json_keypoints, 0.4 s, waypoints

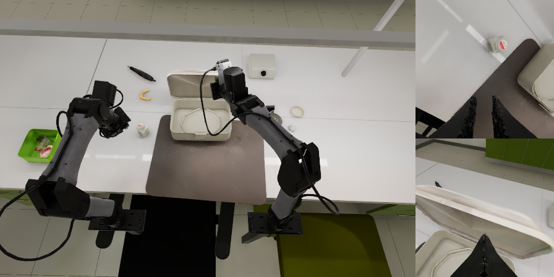R 482 -63 289, 84 34 -41, 38 -93 1, 0. L 299 287 215, 32 -3 -95, 63 -74 24, 19. Camera -145 -26 971, 47 -1 -88, 2 -100 2
{"right": {"points": [381.1, -103.9, 339.2, 478.6, -53.9, 289.4, 486.1, -72.4, 289.5]}, "left": {"points": [260.8, 290.5, 328.4, 311.6, 272.3, 219.4, 287.1, 301.3, 210.2]}}

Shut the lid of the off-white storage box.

{"right": {"points": [443.0, -102.3, 345.0, 541.2, -49.9, 299.2, 549.0, -68.3, 299.3]}, "left": {"points": [260.8, 290.5, 328.3, 311.6, 272.2, 219.4, 287.0, 301.5, 210.0]}}
